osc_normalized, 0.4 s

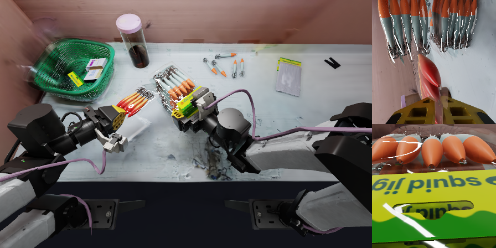R 320 -10 120, 75 64 -16, 65 -76 -1, 90. L 274 186 141, 68 -65 -33, -25 22 -94, 5. Camera 51 -5 554, 42 0 -91, 0 -100 0

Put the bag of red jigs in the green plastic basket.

[-0.002, -0.001, -0.059, 0.000, 0.005, -0.008, -0.62, 0.117, 0.185, 0.177, 0.078, 0.087, 0.174, 1.00]
